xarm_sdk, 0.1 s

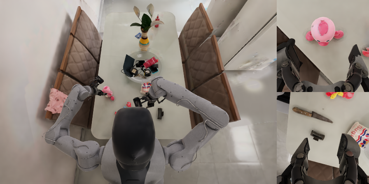R 332 -81 326, -10 26 -96, 94 34 -1, 60. L 499 295 173, 41 -36 -84, -65 -76 0, 100. Camera 44 -36 1237, 38 1 -93, 0 -100 -1
right.set_servo_cartesian([331.8, -81.5, 326.2, -179.5, -16.2, 109.6])
right.set_gripper_position(422)
left.set_servo_cartesian([498.6, 295.5, 172.7, 179.8, -33.1, -40.3])
left.set_gripper_position(702)

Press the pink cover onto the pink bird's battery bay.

right.set_servo_cartesian([331.8, -81.6, 326.0, -179.4, -16.2, 109.6])
left.set_servo_cartesian([494.9, 302.3, 187.2, 180.3, -33.1, -40.2])
left.set_gripper_position(706)
